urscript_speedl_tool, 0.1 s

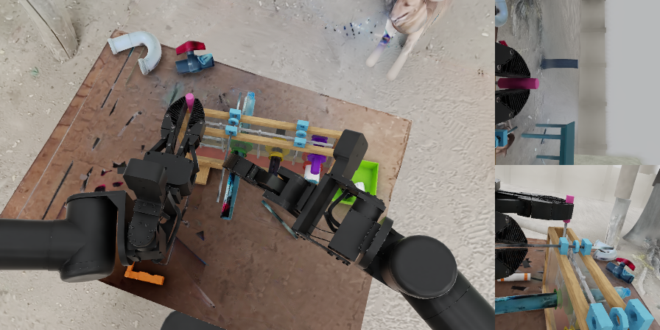R -27 655 283, -71 41 57, 46 89 -6, 4. L -100 624 378, 21 1 98, 98 0 -21, 13. Camera 845, 0 92 39, 100 0 0

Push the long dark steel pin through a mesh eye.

speedl(in_tool([0.025, -0.001, 0.010, 0.00, 0.00, 0.00]), a=5) # right
rq_move(255) # right
speedl(in_tool([0.000, 0.000, 0.000, 0.00, 0.00, 0.00]), a=5) # left
rq_move(255) # left
